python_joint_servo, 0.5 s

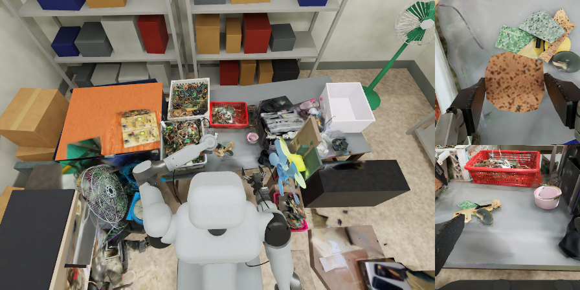R joints -103 77 34 127 12 -11 -4, 412 -206 178, 94 14 -30, 14 -99 -1, 100. L joints 1 -67 44 -88 -121 35 -69, 583 7 124, 40 -10 -91, -17 -99 4, 55. Camera -154 -2 1408, 51 0 -86, -2 -100 -1
right.servo_j([-1.791, 1.346, 0.588, 2.220, 0.207, -0.196, -0.063])
right.gripper.move(0.100)
left.servo_j([0.019, -1.169, 0.770, -1.530, -2.108, 0.614, -1.204])
left.gripper.move(0.055)

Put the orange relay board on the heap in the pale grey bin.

left.servo_j([-0.124, -0.940, 0.902, -1.651, -2.000, 0.685, -1.109])
left.gripper.move(0.015)
